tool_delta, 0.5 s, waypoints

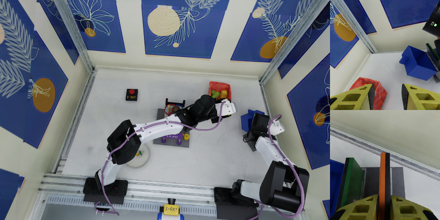R 538 843 371, 71 64 29, 37 1 -93, 10. L 299 678 435, 88 24 42, 30 42 -86, 29. Camera 946, 2 85 52, 100 -2 0

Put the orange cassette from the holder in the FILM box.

R490495510497497495490 L500500500500500500499
